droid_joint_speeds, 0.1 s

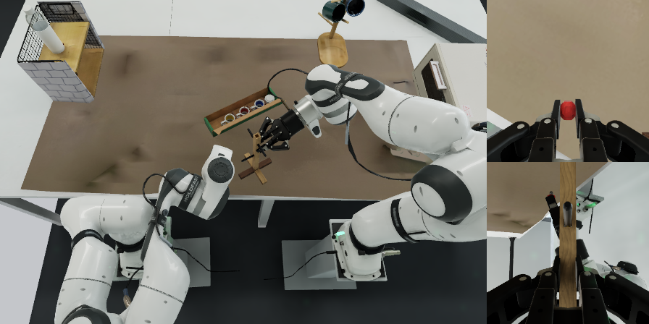R joints 19 -14 8 -148 72 104 48, 244 -24 190, -45 79 -41, -87 -49 1, 18. L joints -4 -78 -80 -161 -59 112 -53, 194 146 41, 30 18 -94, 49 -87 -1, 19. Camera -203 21 1079, 40 0 -92, 1 -100 0

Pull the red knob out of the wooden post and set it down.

[0.00, 0.00, 0.00, 0.00, 0.00, 0.00, 0.00, 1.00, 0.01, -0.01, -0.01, 0.01, -0.01, -0.01, 0.00, 1.00]
